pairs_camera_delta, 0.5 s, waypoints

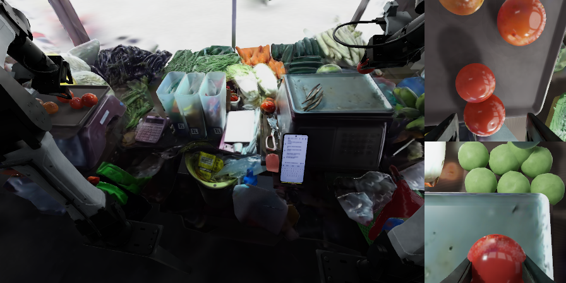R 442 -217 517, 10 5 99, 99 2 -10, 32. L -460 -167 583, -11 29 95, -12 -95 27, 52. Camera 651, -7 -63 -77

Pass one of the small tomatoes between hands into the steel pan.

R: position x=+10 y=-1 z=-3 rotation rx=+0.1 ry=+1.9 rz=+1.6 grip=-2 | L: position x=-4 y=+18 z=+10 rotation rx=-3.5 ry=-0.1 rz=-1.1 grip=-1
